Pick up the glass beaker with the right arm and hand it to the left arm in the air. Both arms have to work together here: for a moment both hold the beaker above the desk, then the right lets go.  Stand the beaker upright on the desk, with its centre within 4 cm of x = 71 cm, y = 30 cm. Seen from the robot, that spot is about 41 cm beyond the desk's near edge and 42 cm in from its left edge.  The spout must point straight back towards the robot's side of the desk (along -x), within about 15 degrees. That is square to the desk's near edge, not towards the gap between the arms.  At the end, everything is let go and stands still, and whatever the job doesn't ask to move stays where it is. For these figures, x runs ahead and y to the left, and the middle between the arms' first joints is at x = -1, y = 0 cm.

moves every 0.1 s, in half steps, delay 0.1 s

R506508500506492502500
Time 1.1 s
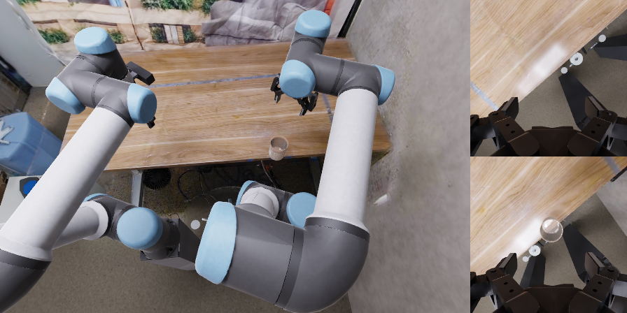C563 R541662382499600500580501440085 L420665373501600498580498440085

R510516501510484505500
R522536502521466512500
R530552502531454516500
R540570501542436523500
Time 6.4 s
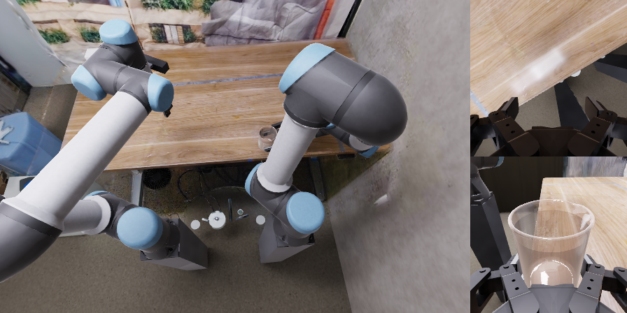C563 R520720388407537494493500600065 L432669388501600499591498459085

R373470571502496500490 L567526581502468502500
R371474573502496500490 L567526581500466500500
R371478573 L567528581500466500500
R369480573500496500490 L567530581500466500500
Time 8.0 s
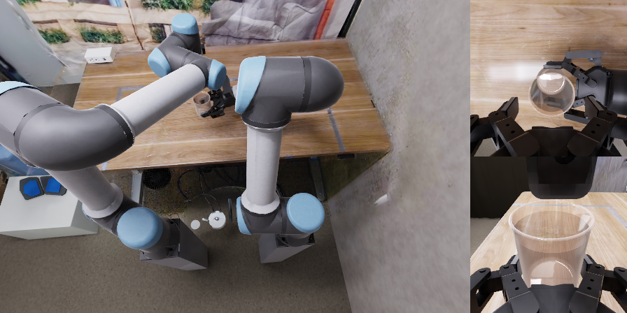C563 R458712423408537488487500599065 L460689423500600500599500513085

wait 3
L500518500
L500532500
L500548500
L500554500
L500546498
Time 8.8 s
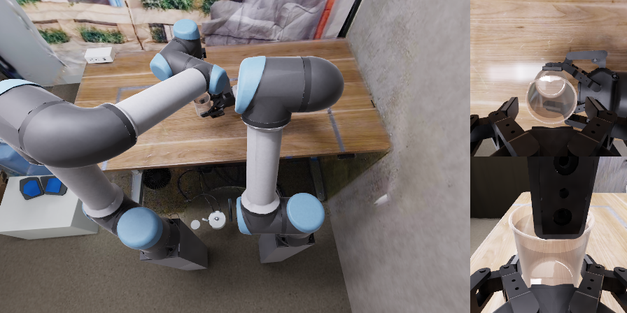C563 R458712423408537488487500599065 L461696423500600500599500513085

L500532498
L500514498
L500508500
L500502498500500500460
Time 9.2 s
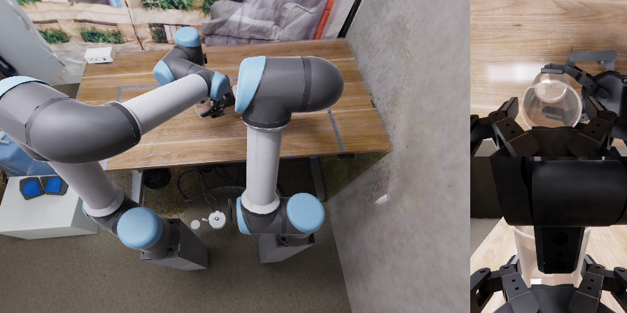C563 R458712423408537488487500599065 L461700423500600500599500513085

L500502498500500500460
L500502498500500500460
L500500500500500500460
L500500500500500500460
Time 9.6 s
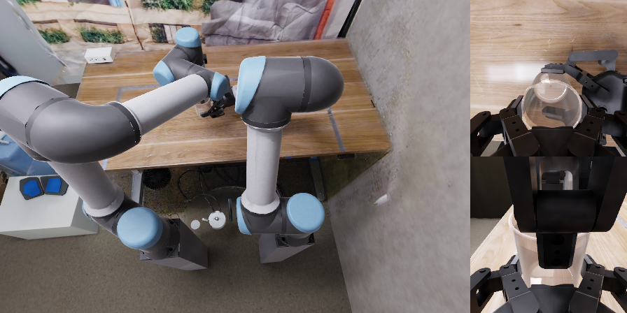C563 R458712423408537488487500599065 L461700423500600500599500513067

L500500500500500500460
L500500500500500500460
hold
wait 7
R500500500500498500521
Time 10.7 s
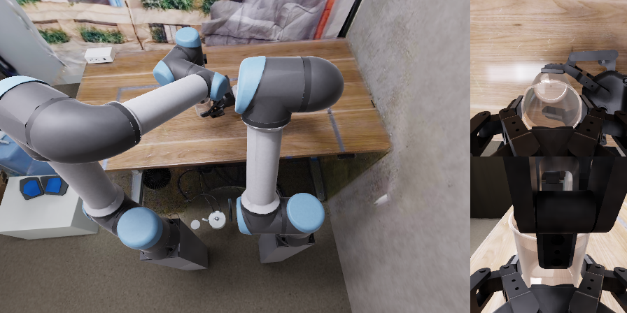C563 R458712423408537488487500599065 L461700423500600500599500513067

R500500500500498500521
R500500500500498500521
R500500500500500500513
R516500501
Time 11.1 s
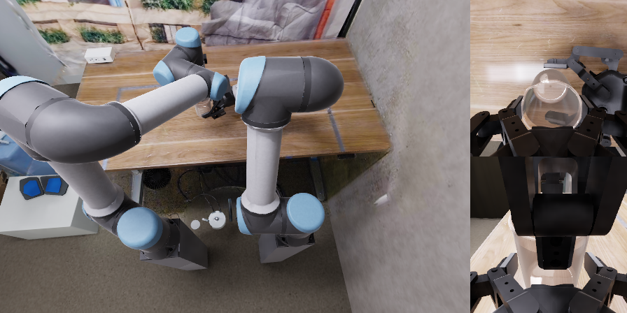C563 R458711423408537488486500599085 L461700423500600500599500513067

R532500504
R562498508 L488500503
R579494512 L475500508
R591488512 L450500525500490500490
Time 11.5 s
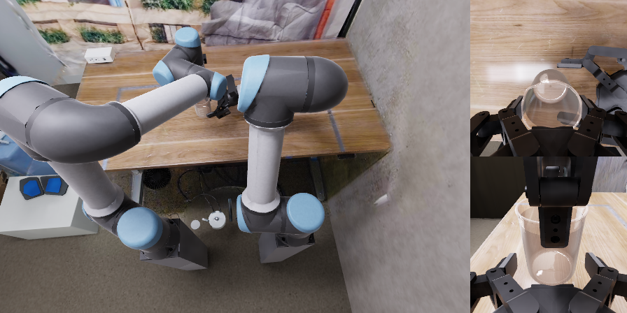C563 R467711424408537487486500599085 L459700424500600500599500513067

R591484512 L433502539500482500490
R591480514 L412502558500460500490
R591476514 L405502566500444500490
R585474512 L399504573500424500490
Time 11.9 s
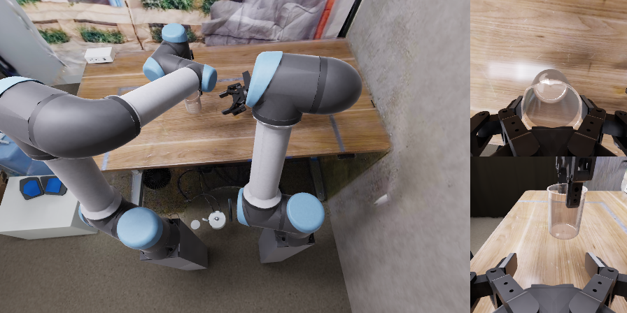C563 R483708426408537487487500599085 L444701432500600500594500534067

R579474512 L399504573500416500490
R558480508 L399508575500408500490
R540486507 L399508575500406500490
R518492501 L401512575500406500490
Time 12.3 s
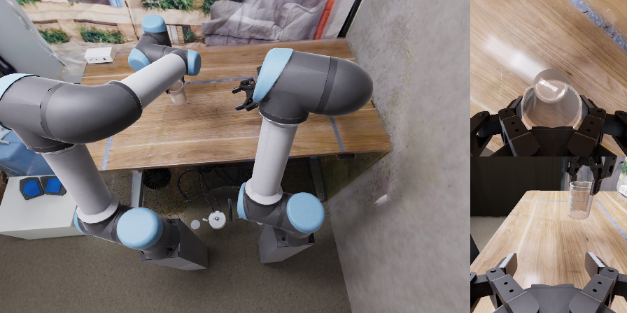C563 R494705428408537487487500599085 L426702446500600499561501579067

R510496501 L401514575500406500490
L407520572500406500490
L409524568500404500490
L422530561502406500490
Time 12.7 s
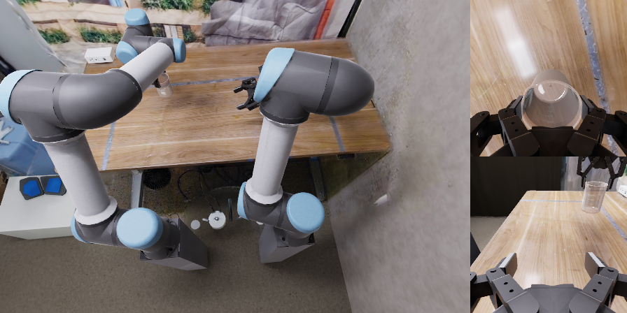C563 R495704428408537488487500599085 L408706459500600499505501600067

L428536555502406500490
L449544541500410500490
L462550531500414500490
L481546517500430500490
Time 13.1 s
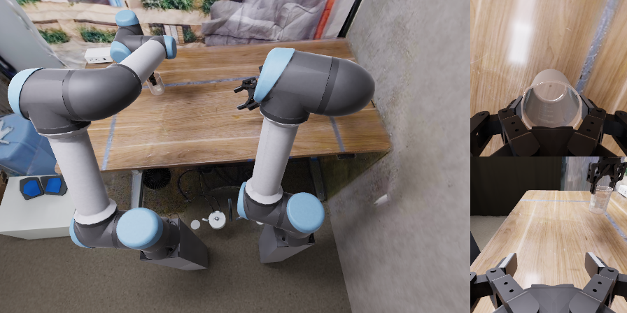C563 R495704428408537488487500599085 L398713466500600499449501586067

L489538509502442500490
L498524504500462500490
L498516502500476500490
L498510502500490500490
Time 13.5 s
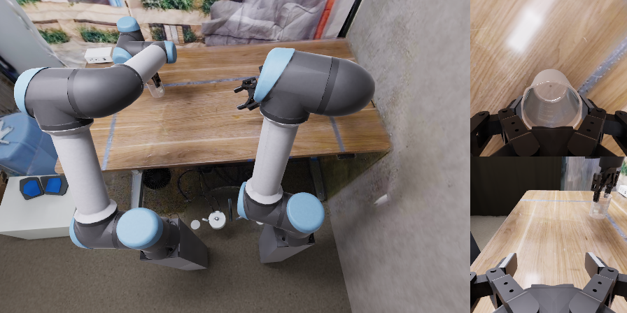C563 R495704428408537488487500599085 L397719467500600499427500569067

L498508502
L500508500
L500506500
hold
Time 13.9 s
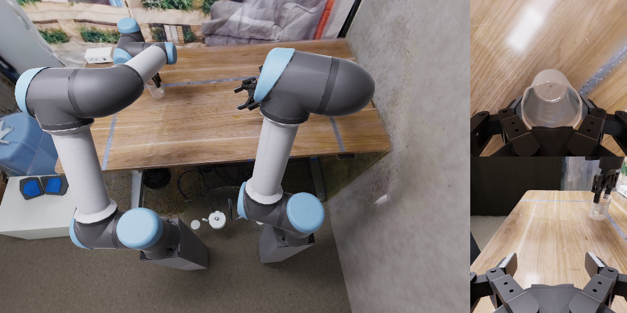C563 R495704428408537488487500599085 L397720468500600500426500567067

hold
hold
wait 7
L500500500500500500518
L500498500500500500518
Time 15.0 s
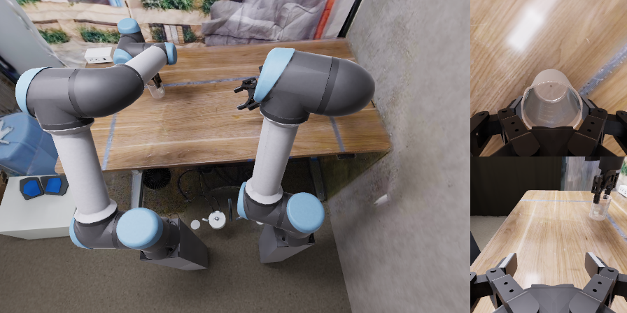C563 R495704428408537488487500599085 L397720468500600500426500567067

L500500500500500500518
L500500500500500500514
L500486500
L500472500
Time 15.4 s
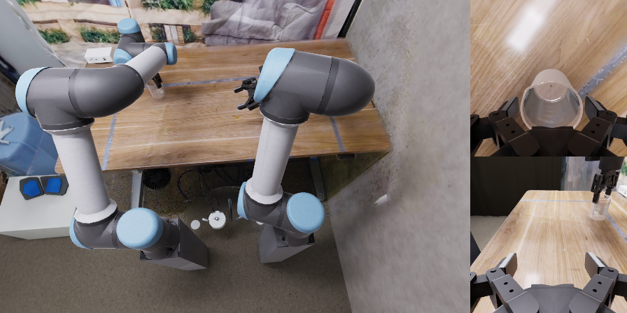C563 R495704428408537488487500599085 L397720468500600500426500567084

L500440500
L500416500
L500396500
L500392502
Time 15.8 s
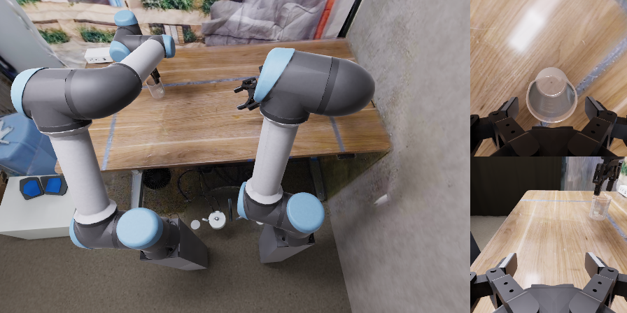C563 R495704428408537488487500599085 L397708467500600499426501567084

L500408502
L500428502
L500460500
L500476500
